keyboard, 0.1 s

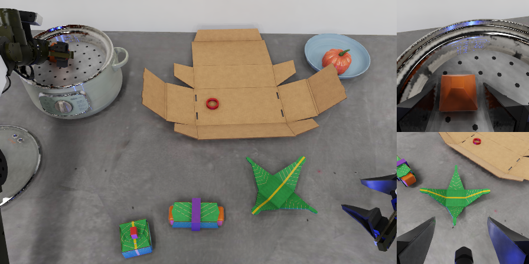R 290 528 233, -54 64 54, 70 0 71, 64. L -361 576 652, 15 66 74, 98 -1 -18, 54. Camera 689, 1 82 57, 100 -1 0

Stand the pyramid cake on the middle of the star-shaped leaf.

L> x4
